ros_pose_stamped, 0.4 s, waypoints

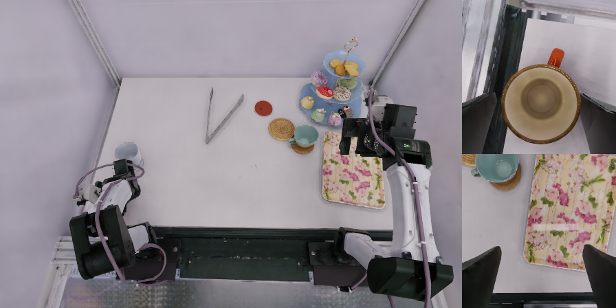R 264 -329 242, 69 1 -72, 0 -100 -1, 86. L 111 464 39, -17 79 -59, 98 19 -3, 86. Camera -178 14 941, 50 3 -86, 3 -100 -2
right_pose: {position: {x: 0.2638, y: -0.3289, z: 0.2415}, orientation: {x: -0.928, y: 0.000, z: -0.373, w: 0.003}}
right_gripper: {position: 0.0859}
left_pose: {position: {x: 0.1110, y: 0.4642, z: 0.0385}, orientation: {x: -0.574, y: -0.681, z: -0.278, w: 0.358}}
left_gripper: {position: 0.0862}

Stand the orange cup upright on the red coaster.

right_pose: {position: {x: 0.2636, y: -0.3289, z: 0.2419}, orientation: {x: -0.928, y: 0.000, z: -0.373, w: 0.004}}
right_gripper: {position: 0.0858}
left_pose: {position: {x: 0.1154, y: 0.4665, z: 0.0378}, orientation: {x: -0.572, y: -0.685, z: -0.284, w: 0.351}}
